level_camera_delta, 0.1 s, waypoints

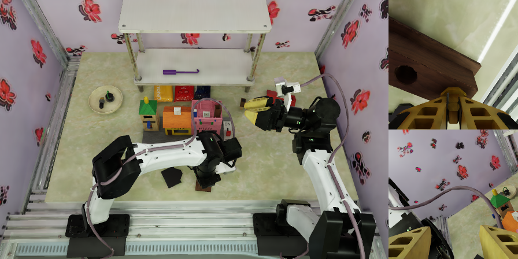R 149 610 405, -98 -3 19, 15 50 85, 42. L 39 887 307, -1 100 0, 37 1 -93, 9. Camera 952, 0 87 49, 100 0 0

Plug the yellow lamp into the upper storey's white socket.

R500500500500501500500 L497448503500498499491
